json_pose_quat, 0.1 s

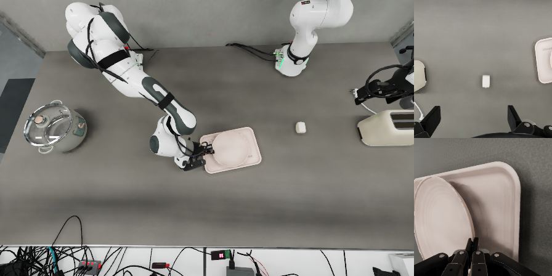R 554 23 35, -11 63 -77, 14 -75 -64, 4. L 506 530 438, -6 3 -100, -1 -100 -3, 89. Camera 798 37 937, -34 -4 -94, 0 100 -5
{"right": {"position": [0.554, 0.023, 0.035], "rotation": [0.339, -0.936, -0.086, 0.029], "gripper": 0.004}, "left": {"position": [0.506, 0.530, 0.438], "rotation": [0.016, -0.999, 0.002, 0.030], "gripper": 0.089}}

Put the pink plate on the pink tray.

{"right": {"position": [0.552, 0.022, 0.037], "rotation": [0.338, -0.937, -0.085, 0.029], "gripper": 0.000}}
